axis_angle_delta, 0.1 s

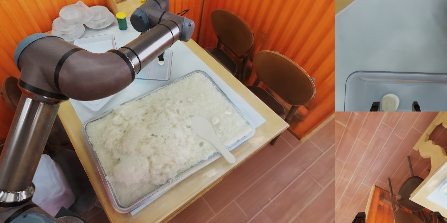R 377 -365 428, 48 -1 -88, -3 100 -3, 88. L 827 387 62, -1 0 -100, -93 -38 1, 45. Camera 128 13 795, 48 24 -84, 44 -90 0

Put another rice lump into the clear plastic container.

left position: -0.4 -0.7 2.7; rotation: 0.04 -0.93 -0.37 0.2; gripper: 4.5
